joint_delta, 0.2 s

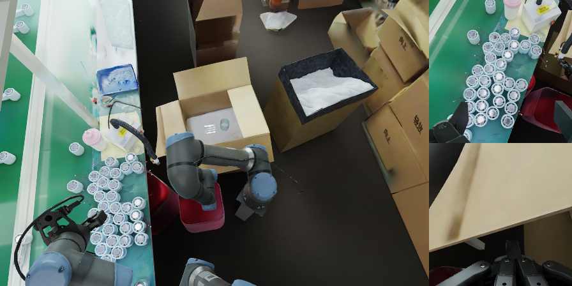R joints -49 -145 -138 41 47 82, 534 -251 -104, 70 -28 -66, -63 -68 -38, 0. L joints -74 -66 -85 -95 72 33, 409 200 549, 45 -19 -87, -38 -93 0, 87. Camera 40 39 1359, 21 -32 -92, -83 -56 0

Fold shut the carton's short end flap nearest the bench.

R455529523482522448499
